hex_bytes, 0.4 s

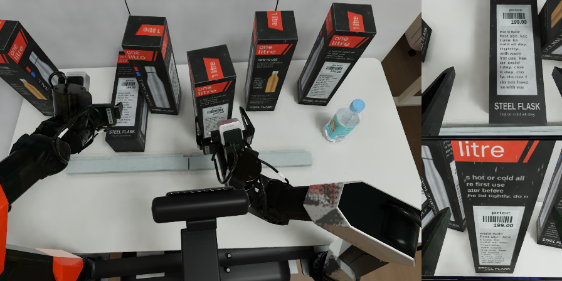R 9 565 310, -22 5 97, 97 -1 22, 94. L -287 611 370, -1 62 79, 100 0 2, 94. Camera 790, -2 91 41, 100 2 0

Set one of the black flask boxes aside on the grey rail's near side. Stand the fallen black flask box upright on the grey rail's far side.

80080080080080080000070C8A68FE813554810000
